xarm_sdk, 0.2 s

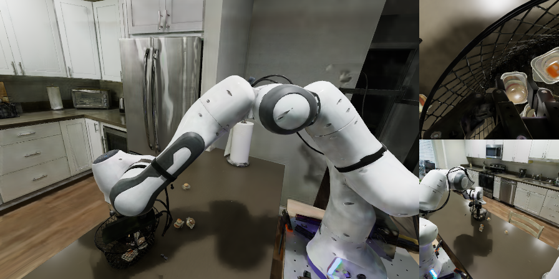R 588 256 22, -18 -13 -98, 62 76 -22, 29. Camera 226 562 575, 39 -86 -34, -90 -44 8
arm.set_servo_cartesian([587.5, 256.4, 22.4, -167.6, -2.8, 140.1])
arm.set_gripper_position(275)

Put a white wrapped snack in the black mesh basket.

arm.set_servo_cartesian([593.0, 258.2, 22.7, -168.5, -1.4, 140.6])
arm.set_gripper_position(282)
